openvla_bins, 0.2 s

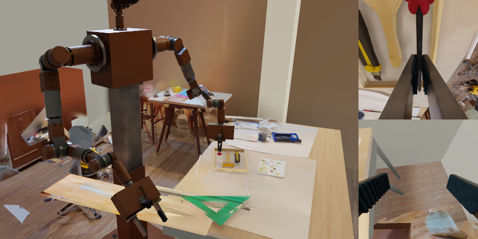R -88 369 1106, 57 79 -23, -66 27 -70, 88. L 242 176 1892, 0 94 34, -99 -4 12, 5. Base. Camera 873, 0 -94 -34

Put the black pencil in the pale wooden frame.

128 128 128 128 128 128 255 129 136 130 128 128 128 0 128 128 128
